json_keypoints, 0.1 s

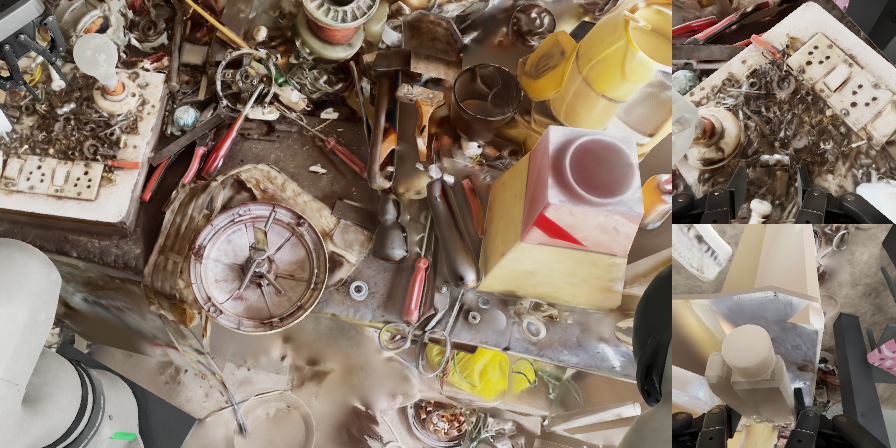R 486 -415 78, -7 66 -75, -98 -19 -7, 46. L 385 629 104, -8 -37 -92, -93 35 -6, 46. Camera 46 -60 1013, 35 19 -92, 48 -88 0
{"right": {"points": [495.2, -494.1, 167.9, 518.6, -409.3, 79.8, 454.3, -421.6, 75.4]}, "left": {"points": [394.0, 674.0, 215.0, 353.8, 641.0, 101.9, 415.5, 617.6, 106.2]}}

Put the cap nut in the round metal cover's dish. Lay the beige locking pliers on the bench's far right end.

{"right": {"points": [504.2, -497.1, 154.3, 508.0, -413.5, 67.3, 481.9, -417.2, 66.6]}, "left": {"points": [394.2, 673.8, 215.2, 354.0, 640.8, 102.1, 415.7, 617.4, 106.3]}}
